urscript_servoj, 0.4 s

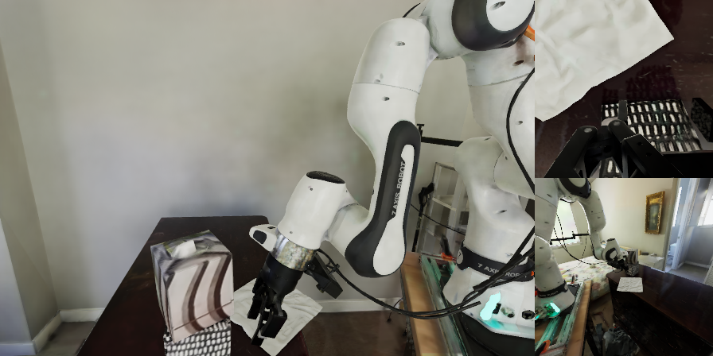R joints 31 26 -3 -145 -10 193 8, 460 274 69, 31 20 -93, -53 85 1, 62. Camera 294 672 513, 34 -90 -27, -93 -36 4
servoj([0.5365, 0.4588, -0.0496, -2.5248, -0.1771, 3.3634, 0.1331])
rq_move(78)

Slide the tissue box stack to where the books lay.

servoj([0.5269, 0.6715, -0.0602, -2.3774, -0.1849, 3.5049, 0.1005])
rq_move(75)
